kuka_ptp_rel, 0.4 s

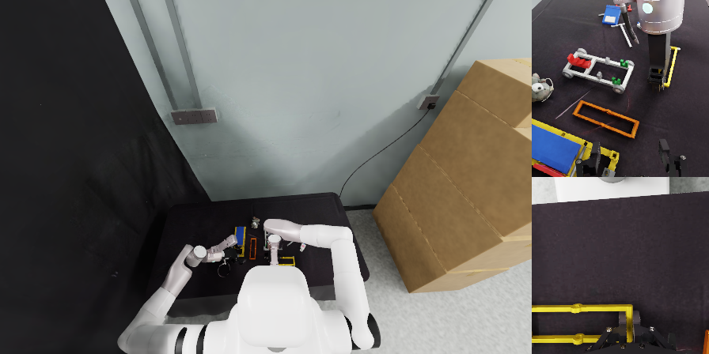R joints 85 11 -117 -71 0 -30 59, 369 -24 15, -21 5 -98, 6 100 4, 7. L joints -17 59 34 -103 -28 22 -47, 393 141 96, 25 -73 -64, -95 -33 0, 71. Camera -58 14 1181, 67 -3 -74, -7 -100 -3

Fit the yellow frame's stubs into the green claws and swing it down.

R: PTP_REL {A1 2.86, A2 1.36, A3 0.91, A4 -3.13, A5 2.42, A6 0.42, A7 2.37}
R: GRIP(0.0)
